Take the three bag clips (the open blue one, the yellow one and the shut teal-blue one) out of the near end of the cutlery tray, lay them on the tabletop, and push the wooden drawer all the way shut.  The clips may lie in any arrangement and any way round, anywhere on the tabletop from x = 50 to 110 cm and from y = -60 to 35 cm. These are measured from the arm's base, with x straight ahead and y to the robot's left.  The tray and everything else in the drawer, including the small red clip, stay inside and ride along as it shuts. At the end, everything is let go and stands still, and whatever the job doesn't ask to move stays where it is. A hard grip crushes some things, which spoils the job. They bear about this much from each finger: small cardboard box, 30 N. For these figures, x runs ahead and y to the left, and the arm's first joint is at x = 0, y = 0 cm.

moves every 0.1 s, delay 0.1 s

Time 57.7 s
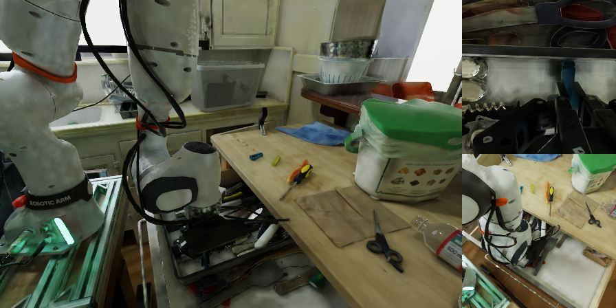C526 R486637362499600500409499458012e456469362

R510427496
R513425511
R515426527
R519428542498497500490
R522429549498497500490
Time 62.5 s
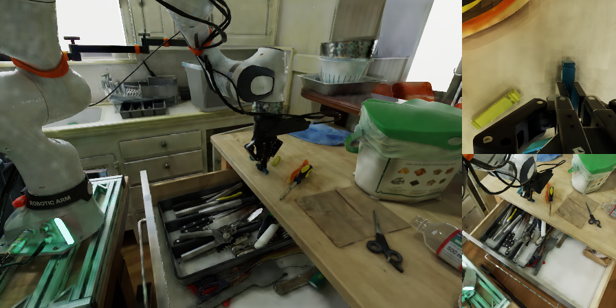C526 R529593415501600500410500456012e445460366

hold
R500500500500500501514
R500500500500500501514
R500491500500500501514
R500482500500500501506
R494468491501504501500
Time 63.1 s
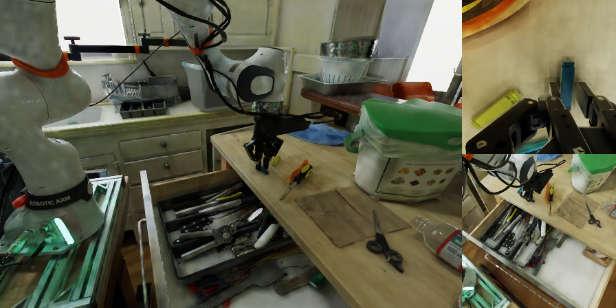C526 R529592415501600499410500457025e444459366

R488456483501507501500
R474464462500516501500
R461476443499524500500
R449490430499529500500
R445498424499532500500
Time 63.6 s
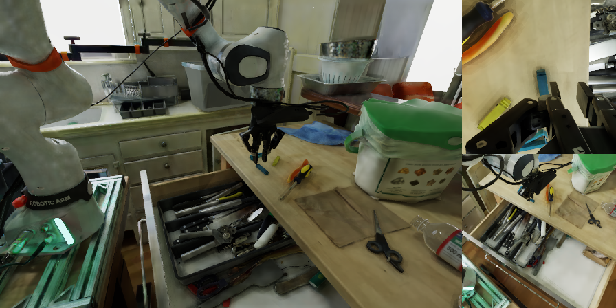C526 R523582405499600501403499475025e431453369

R445500422499533498500
R447500423498534497500
R448499424498534497500
R449499426498534497500
R451499427499535497500
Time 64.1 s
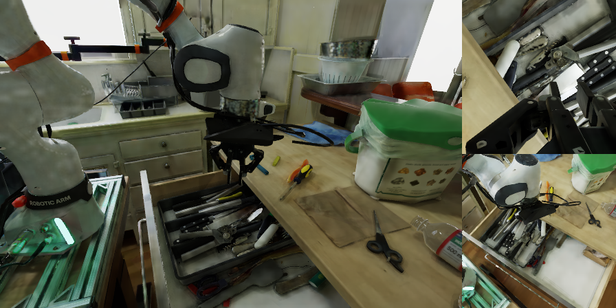C526 R504583376498600501402498519025e411447376

R452500428499535497500
R452500428499535498500
R452501429499536498500
R453501430499536498500
R454501431499536498500
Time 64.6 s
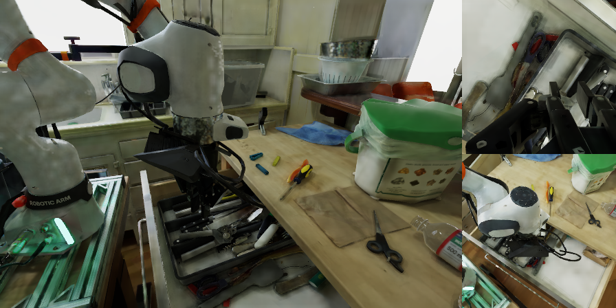C526 R485583348498600500420499560025e398447381

R454502430499536498500
R454502429499535498500
R456510430499537499500
R457517431499538500500
R466532443499529501500
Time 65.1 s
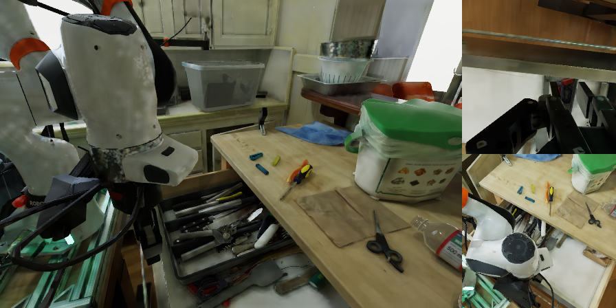C526 R467584321501600500457500590025e397448382

R475545454500520501500
R487558469501510502500
R494567479502505502500
R501573487503502501500
R505575492504501500500
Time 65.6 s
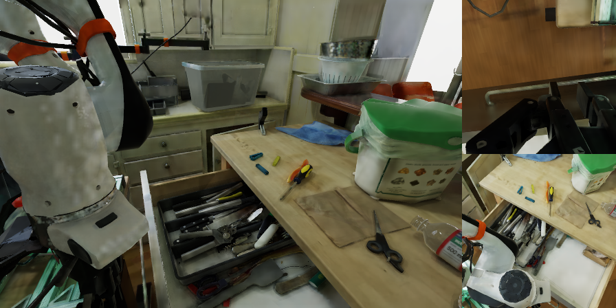C526 R457598307500600497477503597025e407447367

R508575493504501500500
R509574492504501500500
R509564493503501500500
R509554494
R509537495
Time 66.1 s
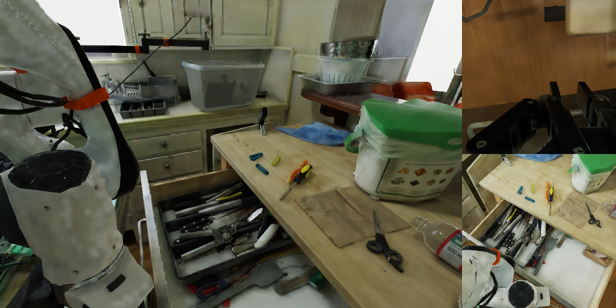C526 R457620306500600499478501598025e421454340

R508523496
R507514496
R505509496
R504507497
R503507497
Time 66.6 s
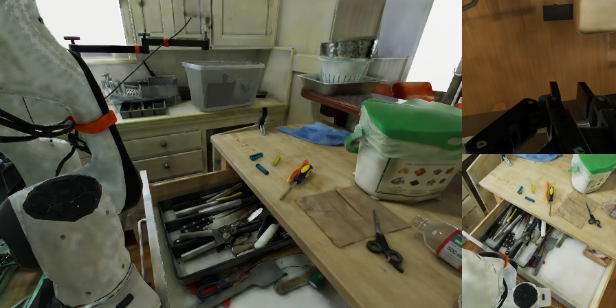C526 R458626305500600500478500598025e428459333

R503507498
R502506499
R502504500
R501502500
hold
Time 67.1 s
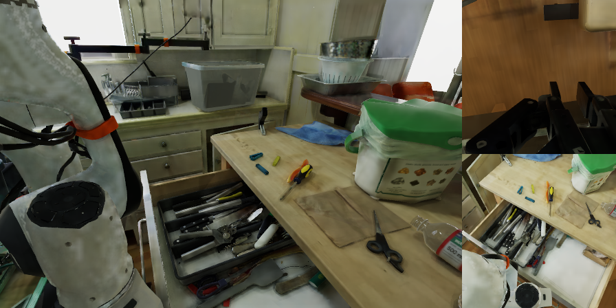C526 R459627305500600500478500597025e429461332

hold
R499498500
R499498500
R499498500
R499498500
R499498500
R499498500
R500498500
R500498500
R500498500
R500498500
R500498500
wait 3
R498499502
R498500502
R498500502
R505500504
R512500506
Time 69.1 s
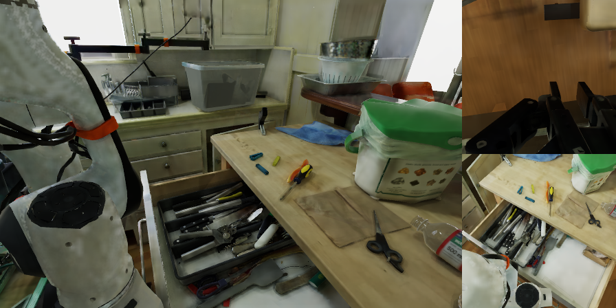C526 R459627304500600500478500598025e429461332

R521500509
R528500512501500499500
R538501515503500495500
R545502516504501492500
R562503522506501487500
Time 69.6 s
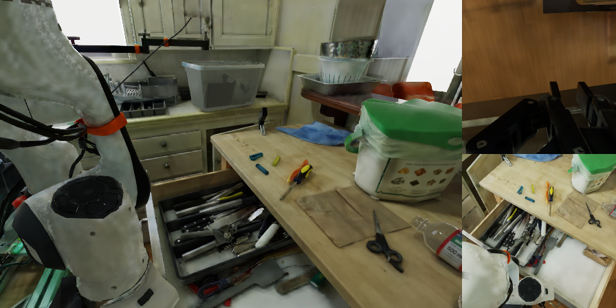C526 R465627308502600500477500597025e430461332

R577504528507501483500
R590506532509501479500
R598507535510501477500
R602508536511502476500
R603508537511503476500
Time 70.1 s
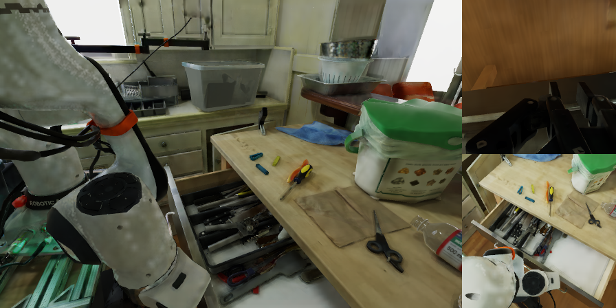C526 R485626317519598508475497597025e428465324

R603508537512503476500
R602508536512504476500
R601508535512503476500
R599508535513503476500
R594507533511503480500
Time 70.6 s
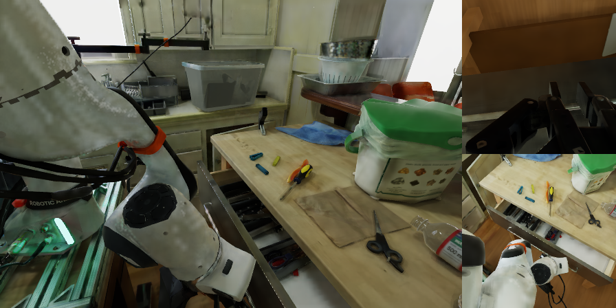C526 R514626329542589517473494596025e434479313

R590506531509504484500
R580505526507503489500
R571503523505503492500
R557501518503503494500
R546501513503504496500
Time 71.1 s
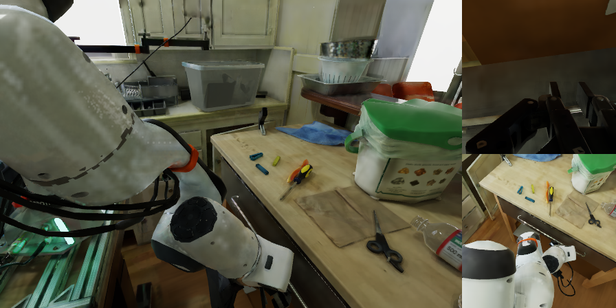C526 R537628339553581524472490595025e442492308

R537501509502504497500
R532501507502504498500
R530501506502503498500
R530501506502503498500
R531500506502503499500
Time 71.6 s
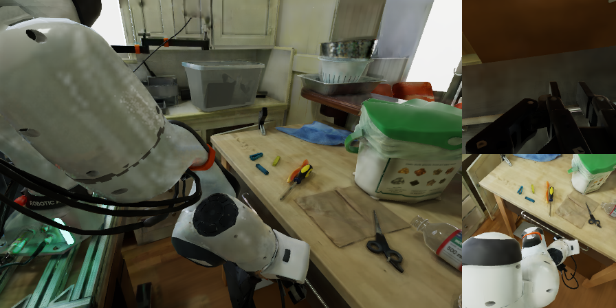C526 R545627342555580524472490595025e447494310

R532500507502504499500
R533499507502504499500
R533499507502503498500
R529499506502503498500
R528498505502503497500
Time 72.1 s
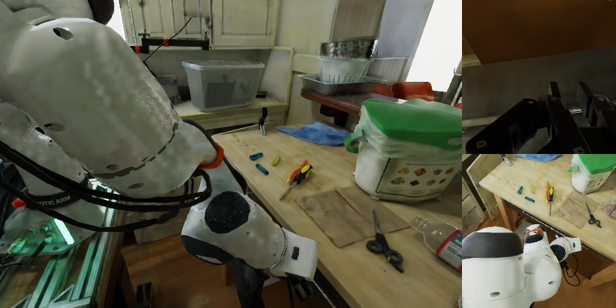C526 R549628344554581524472490595025e450495312

R528497506502504497500
R528497506502504497500
R527497506502504497500
R527496506502503497500
R527496506502503497500
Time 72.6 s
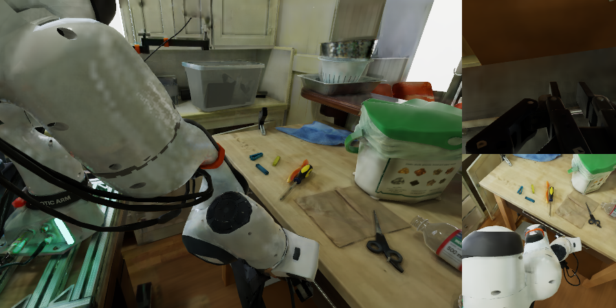C526 R549628343553581524472490596025e450494313

R527496506502503497500
R518497503501503498500
R509497499500503500500
R491498493499503503500
R473499487498503506500
R456497480495503512540
R443495476493503517540
R448492478493503518540
R457489482493502516540
R474490491495502512540
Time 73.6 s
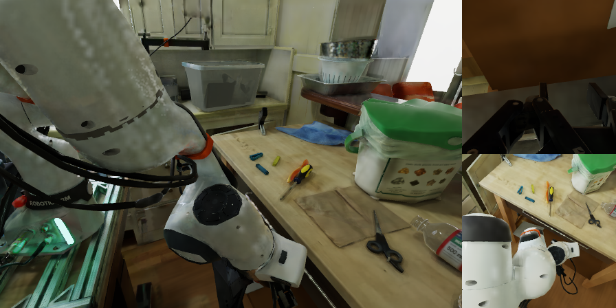C526 R535628336543588519474492596051e447485317

R485494497497502508532
R492498501499502505523
R494502501500502503514
R495504501501502503505
R497504500
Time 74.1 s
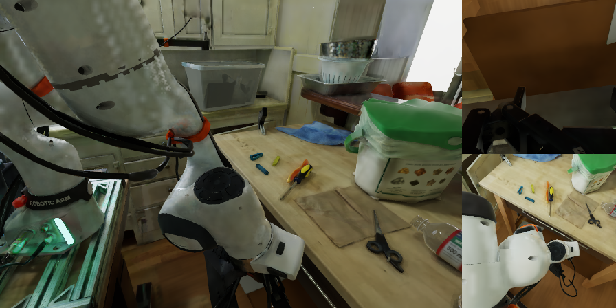C526 R531625335537592515475494597088e446478323

hold
hold
R502499500
R502499499
R502499499
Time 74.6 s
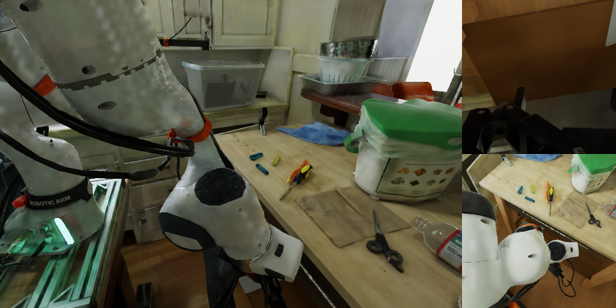C526 R530626335535592515477493597088e446477323

R502500499
hold
hold
hold
hold
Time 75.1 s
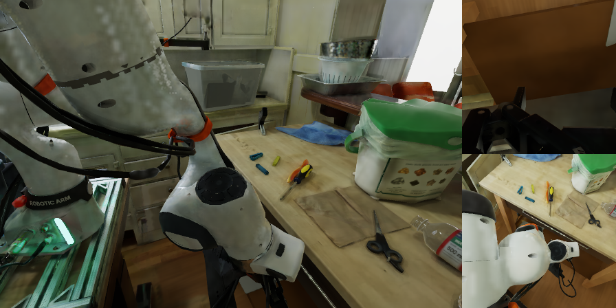C526 R530625335535592515477493597088e446477323

hold
hold
hold
hold
hold
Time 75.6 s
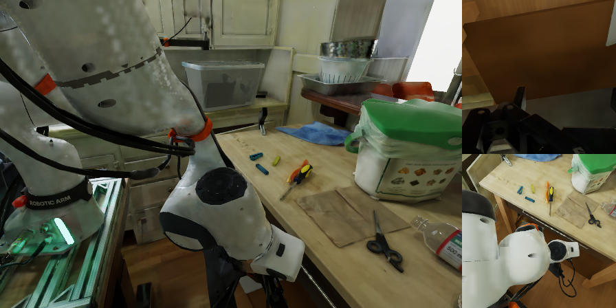C526 R530625335535592515477493597088e446477323

hold
hold
hold
hold
